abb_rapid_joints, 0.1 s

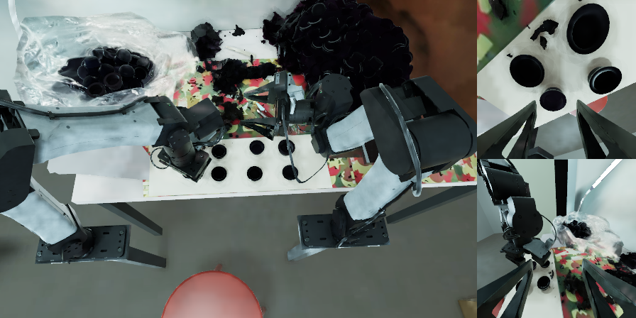R joints 12 96 20 74 -71 0, 258 -95 163, 13 99 -1, 99 -13 -2, 73. L joints -57 101 62 -51 0 -24, 167 57 39, 1 -1 -100, -54 -84 1, 59. Camera -103 -55 719, 39 -2 -92, -5 -100 0
T_ROB_R: MoveAbsJ [12.0,96.0,20.3,74.3,-70.6,-0.3], vmax, fine, tool0;
T_ROB_R: g_MoveTo 72.7;
T_ROB_L: MoveAbsJ [-56.6,100.9,62.5,-50.6,-0.3,-24.0], vmax, fine, tool0;
T_ROB_L: g_MoveTo 59.4;

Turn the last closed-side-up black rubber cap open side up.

T_ROB_R: g_MoveTo 74.0;
T_ROB_L: MoveAbsJ [-55.9,95.6,67.3,-62.1,0.0,-23.2], vmax, fine, tool0;
T_ROB_L: g_MoveTo 60.5;
